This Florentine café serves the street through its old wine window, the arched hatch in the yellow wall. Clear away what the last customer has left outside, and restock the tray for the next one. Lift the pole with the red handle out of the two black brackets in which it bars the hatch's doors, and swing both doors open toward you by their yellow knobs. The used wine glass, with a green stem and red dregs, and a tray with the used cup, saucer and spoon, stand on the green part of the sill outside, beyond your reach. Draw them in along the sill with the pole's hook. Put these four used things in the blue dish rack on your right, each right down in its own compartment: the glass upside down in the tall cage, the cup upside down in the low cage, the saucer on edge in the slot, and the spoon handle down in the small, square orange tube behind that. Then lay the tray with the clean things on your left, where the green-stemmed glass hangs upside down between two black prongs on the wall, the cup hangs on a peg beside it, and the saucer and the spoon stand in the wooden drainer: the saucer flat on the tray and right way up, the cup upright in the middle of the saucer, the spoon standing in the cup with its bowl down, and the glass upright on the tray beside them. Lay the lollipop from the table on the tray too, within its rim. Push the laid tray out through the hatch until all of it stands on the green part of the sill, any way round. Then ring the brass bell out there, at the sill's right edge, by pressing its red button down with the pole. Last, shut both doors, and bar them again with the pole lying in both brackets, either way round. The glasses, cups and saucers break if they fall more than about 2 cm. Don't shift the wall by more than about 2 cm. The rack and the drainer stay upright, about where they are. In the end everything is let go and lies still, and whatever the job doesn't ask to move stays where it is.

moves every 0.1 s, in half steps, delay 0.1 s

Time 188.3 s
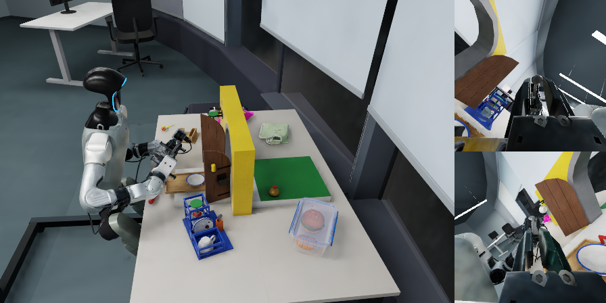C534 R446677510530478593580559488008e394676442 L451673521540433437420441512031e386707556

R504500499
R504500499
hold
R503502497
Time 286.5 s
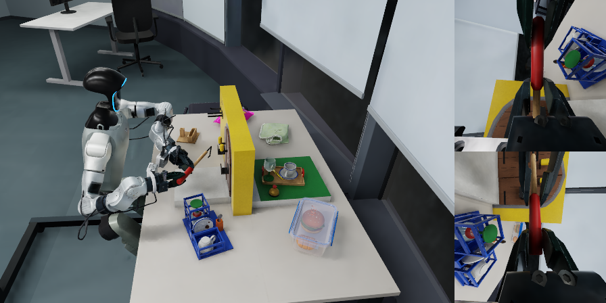C534 R463674468586516548516401504019e386690450 L469675479565515425476597498019e433658557

R499500501499500499513
hold
hold
hold
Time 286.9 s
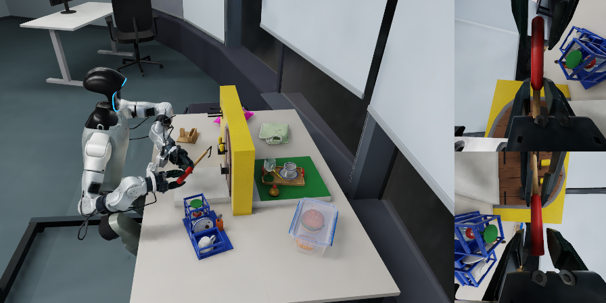C534 R463674468586516548516401505032e386690450 L469675479565514425476597498018e433658557

hold
hold
hold
hold
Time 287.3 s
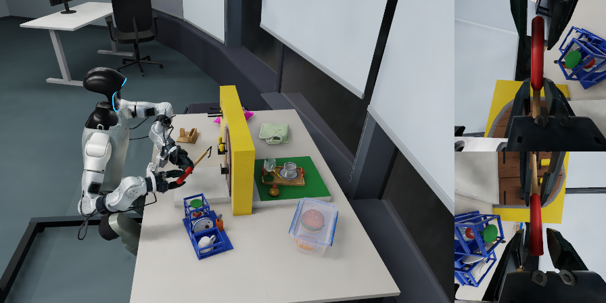C534 R463674468586516548516401505032e385690450 L469675479565514425476597498018e433658557

hold
R483498489 L507500504
R467494479 L513502507
R455490475506500500500 L518502510
R455486475511500500500 L523504514
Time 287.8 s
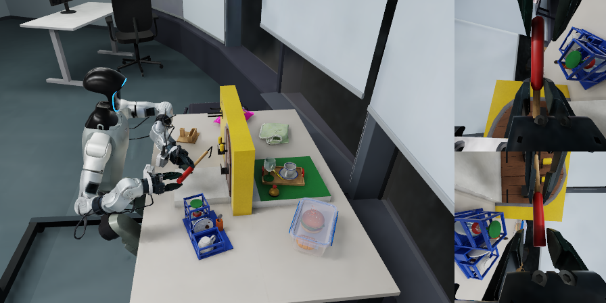C534 R459674465587517547517402505032e381689450 L470675479564514424476597498018e433658558

R469492483523502503500 L534510536504486493490
R483498492534504503500 L541516555506476489490
R496504496540508505500 L547518572506468483490
R499508499541508507500 L546516576505466480490
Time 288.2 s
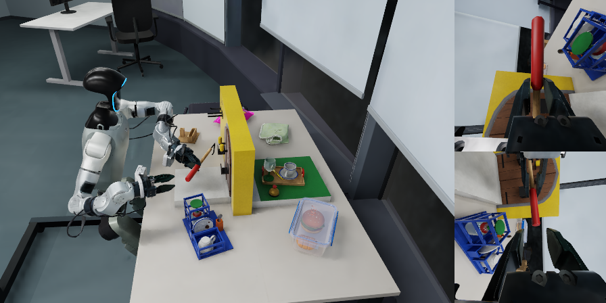C534 R454674462588511546518402489032e377690452 L477676487573512433481598497018e433659560

R499504501528504505500 L530510549503478486490
R499504501527502504500 L527508546504478487490
R500504503525502503500 L527508544504480487490
R501506501527504504500 L530510549504476487490
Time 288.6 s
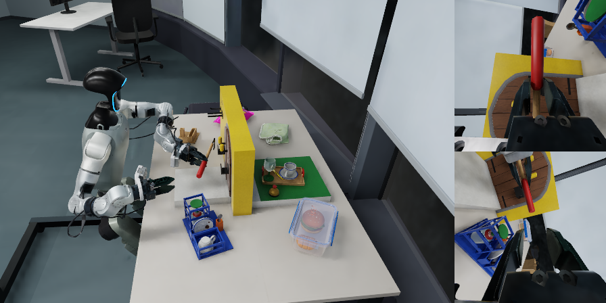C534 R454675462589505545519406472032e375692455 L482678495582507443489599496018e433662562

R500504503518502504500 L520506534504484490490
R500502503516502504500 L519504530503486491490
R499502501514500503500 L516504527503488491490
R499504501514500503500 L517506528503488491490
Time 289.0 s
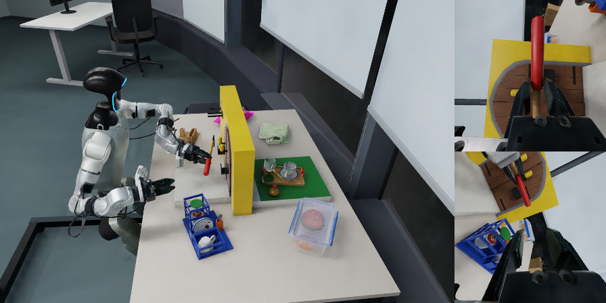C534 R455676462590503543520409464032e375693456 L485679500587504451493600496018e432663562

R499502501513500501500 L513504524503490491490
R499504501514502503500 L511504520503492494490
R500504503511502503500 L511504520503492494490
R500502503511500503500e492496500 L511504520503492494490
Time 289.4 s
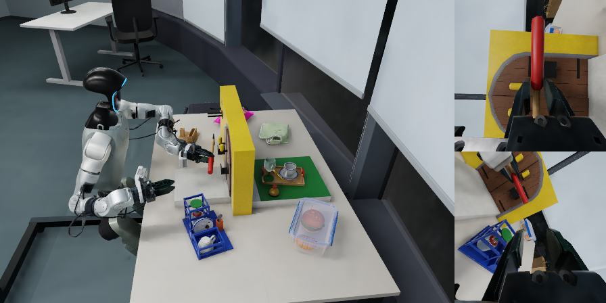C534 R455676461591501541520412458032e374694457 L487679503589502455496600497018e432665563

R500502503510500501500e491496497 L513504521503490494490
R500502503509498503500 L509502517503492494490
R500500503506498500500 L506502511503496497490
L501502504
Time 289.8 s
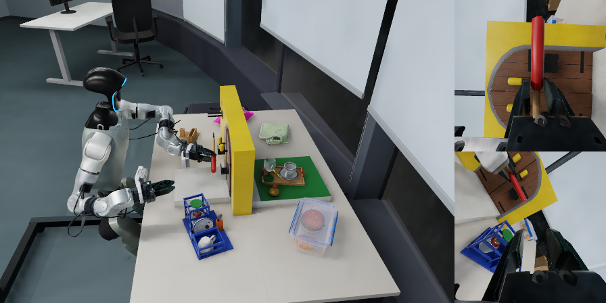C534 R455677461591500541521413455032e373693457 L488680506591500459498600497018e432665563

hold
hold
hold
hold
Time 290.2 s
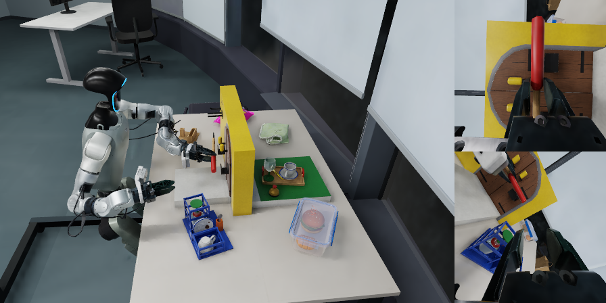C534 R455677462591499542521414454032e373693457 L488680506591500458499600498018e432665563

hold
hold
hold
L511498508500494492490
L523498517501488484490
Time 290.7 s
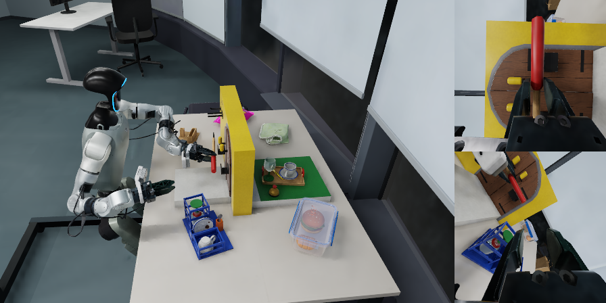C534 R454677462591499542521414454032e373693457 L489680506591499459500600498018e432666563

L533498518501486484490
L533498515501488487490
L535498510500494492490
L537500505
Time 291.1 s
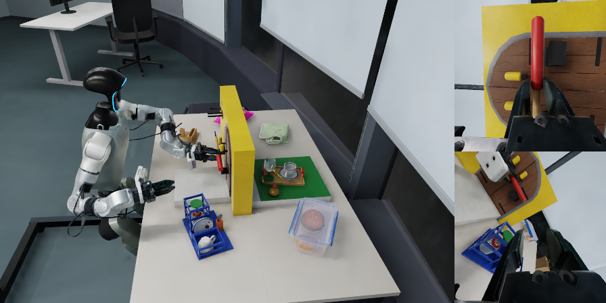C534 R454677462591499542521414454032e373693457 L495680509594492466508600499018e432668561

L524500501
L513506498
L504506496
L503514497
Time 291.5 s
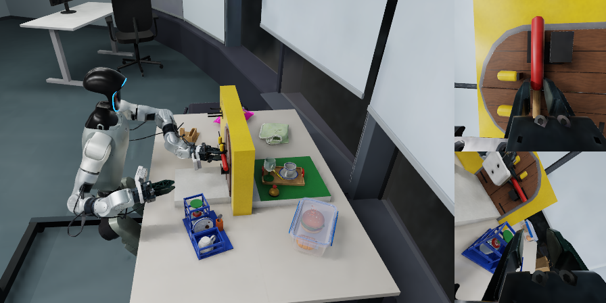C534 R454677462591499542521414454032e373693457 L498680509593491466509600498018e432668560

L504520501
L503520503
L503520503501498501514
L501520504501498501514
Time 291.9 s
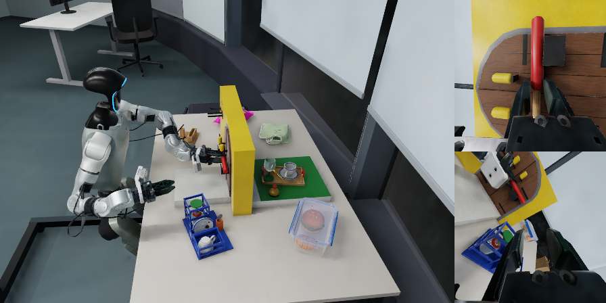C534 R454677462591499542521414454032e373693457 L498683509593490465509600498019e431670559

L501522504501498501512
L503520506
L503514506
L503508506
